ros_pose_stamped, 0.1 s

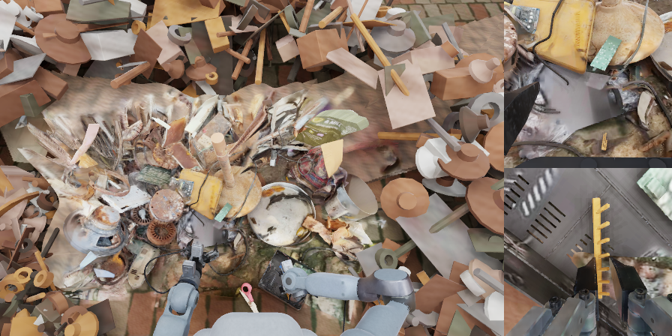R 260 -150 22, 0 0 -100, 27 -96 0, 13. L 432 211 233, 82 -11 -56, -12 -99 2, 101. Camera 74 5 1551, 47 1 -88, 0 -100 0
right_pose: {position: {x: 0.2602, y: -0.1503, z: 0.0219}, orientation: {x: -0.991, y: -0.134, z: 0.001, w: 0.002}}
right_gripper: {position: 0.0132}
left_pose: {position: {x: 0.4315, y: 0.2111, z: 0.2331}, orientation: {x: 0.881, y: -0.049, z: 0.468, w: 0.037}}
left_gripper: {position: 0.1014}

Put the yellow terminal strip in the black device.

right_pose: {position: {x: 0.2623, y: -0.1521, z: 0.0181}, orientation: {x: -0.991, y: -0.134, z: 0.000, w: 0.001}}
right_gripper: {position: 0.0277}
